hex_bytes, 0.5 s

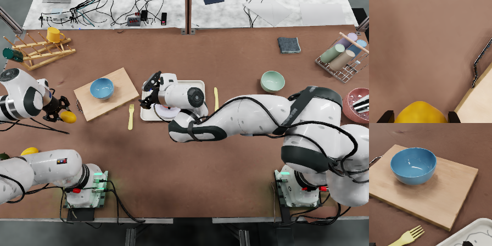R -194 807 453, -65 64 41, 53 0 85, 80. L -630 919 396, -2 100 -1, 47 2 88, 52. Camera 1040, -1 93 36, 100 1 0

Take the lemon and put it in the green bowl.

7F57FF7F78157FC7FF1B2571A7179C80A7F8816DEA
